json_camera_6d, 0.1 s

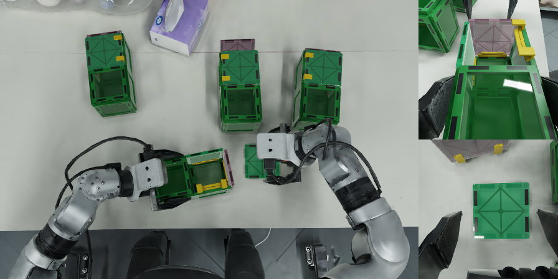R 119 42 837, -51 23 83, 0 -96 26, 81. L -53 74 789, 86 -5 51, 19 95 -23, 81. Camera 860, 0 -24 -97
{"right": {"position": [0.119, 0.042, 0.837], "rotation": [-0.860, -0.133, -0.492, -0.002, -0.965, 0.263], "gripper": 0.081}, "left": {"position": [-0.053, 0.074, 0.789], "rotation": [0.470, -0.293, -0.832, 0.192, 0.955, -0.228], "gripper": 0.081}}

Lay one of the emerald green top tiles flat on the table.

{"right": {"position": [0.118, 0.041, 0.835], "rotation": [-0.855, -0.139, -0.499, 0.002, -0.964, 0.265], "gripper": 0.081}, "left": {"position": [-0.058, 0.077, 0.798], "rotation": [0.485, -0.329, -0.810, 0.218, 0.943, -0.253], "gripper": 0.066}}
